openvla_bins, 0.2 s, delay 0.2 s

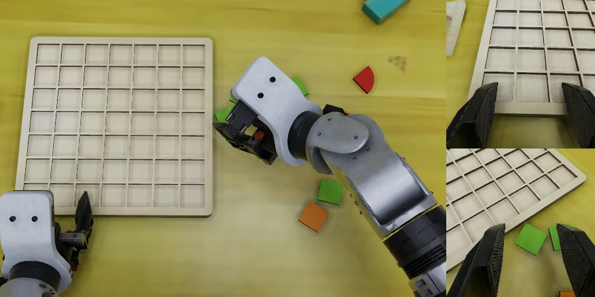R 9 -40 714, -66 -26 70, 58 -77 26, 41. L -181 54 706, 0 -63 78, 100 0 0, 53. Camera 705, 0 -31 -95

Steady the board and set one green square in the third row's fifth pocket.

127 128 130 127 123 114 130 128 128 128 128 128 129 163
